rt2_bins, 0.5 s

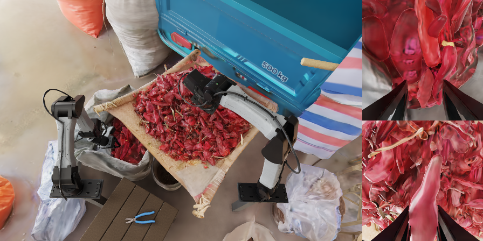R 313 -131 697, 47 -3 -88, -51 -83 -24, 33. L 309 351 224, 10 -45 -89, -9 -89 44, 47. Camera -193 -25 1428, 50 -1 -87, 2 -100 3

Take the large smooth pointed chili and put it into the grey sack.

0 124 133 126 134 129 132 176 129 133 138 128 127 128 130
